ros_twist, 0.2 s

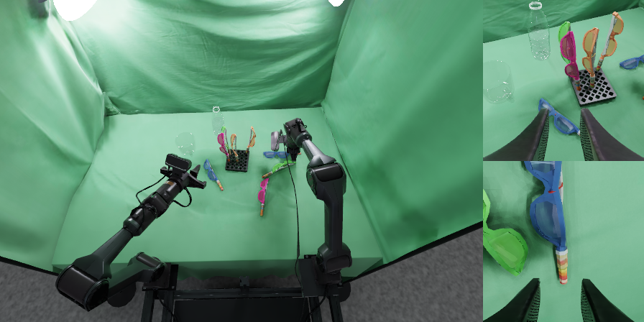R 487 -243 72, 26 -16 -95, 96 -7 27, 28. L 308 156 226, 81 -35 -47, -40 -92 0, 28. Camera -170 -18 1026, 53 0 -85, -2 -100 -2

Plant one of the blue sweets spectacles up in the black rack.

right_twist: {linear: {x: 0.009, y: -0.014, z: -0.027}, angular: {x: -0.16, y: 0.17, z: 0.11}}
right_gripper: {position: 0.028}
left_twist: {linear: {x: 0.000, y: 0.000, z: 0.000}, angular: {x: 0.00, y: 0.00, z: 0.00}}
left_gripper: {position: 0.028}
